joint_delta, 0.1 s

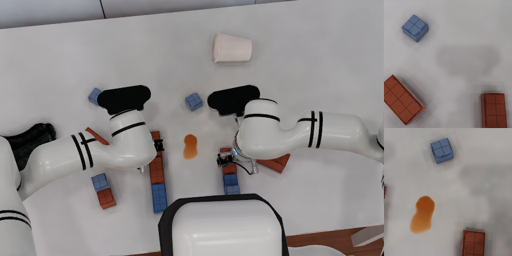R joints 55 98 -140 -93 -127 -83 252, 306 -100 81, 12 1 -99, 11 -99 0, 46. L joints -59 -99 143 84 131 74 -257, 357 100 74, 24 -1 -97, 1 -100 1, 47. Camera -11 40 1162, 35 -5 -94, -13 -99 0

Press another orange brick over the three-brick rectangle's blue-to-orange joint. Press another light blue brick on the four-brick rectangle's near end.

R470432501452527513420501 L539555493580481527482501
